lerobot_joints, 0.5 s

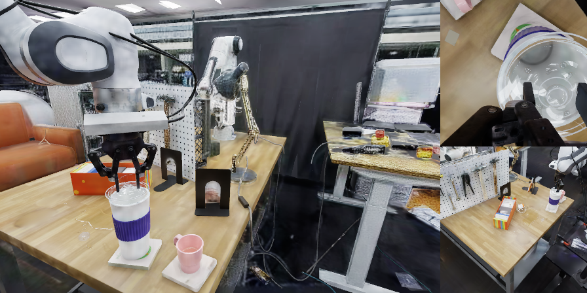R joints 9 -9 -21 -150 -4 142 -64, 418 -83 201, 0 1 -100, -81 59 0, 39. Camera 120 -478 438, 84 45 -30, 47 -88 3
{"j1.pos": 9.4, "j2.pos": -8.9, "j3.pos": -21.3, "j4.pos": -150.2, "j5.pos": -3.6, "j6.pos": 142.0, "j7.pos": -64.3, "grip.pos": 45}

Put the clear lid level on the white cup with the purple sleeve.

{"j1.pos": 8.7, "j2.pos": -15.2, "j3.pos": -20.3, "j4.pos": -147.4, "j5.pos": -5.9, "j6.pos": 133.1, "j7.pos": -62.4, "grip.pos": 89}
